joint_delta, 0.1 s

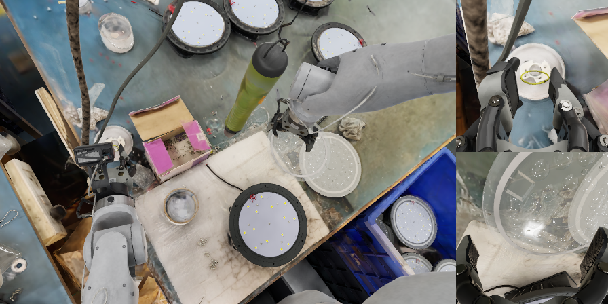R joints 33 -77 -75 -89 135 40 2, 389 -246 31, -13 -9 -99, -81 -56 15, 118. L joints 60 -57 -46 -81 48 10 -11, 577 176 48, 86 -30 -41, -33 -94 0, 29. Camera 329 166 748, 14 -31 -94, -53 -82 19

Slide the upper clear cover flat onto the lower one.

R489498499507499496498501 L486483504530504491509495
